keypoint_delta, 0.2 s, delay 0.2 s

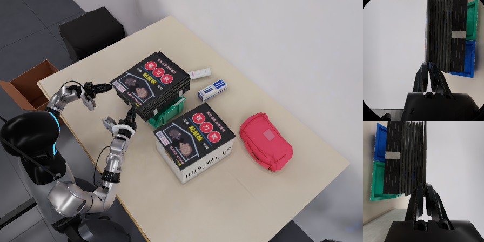R -178 977 693, 21 2 98, 0 -100 2, 3. L -283 976 803, 97 0 24, 0 100 -1, 4. Camera 1151, 0 84 55, 100 0 0

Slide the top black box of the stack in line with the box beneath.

R507499512494493501494502500 L510500505495495517495504517
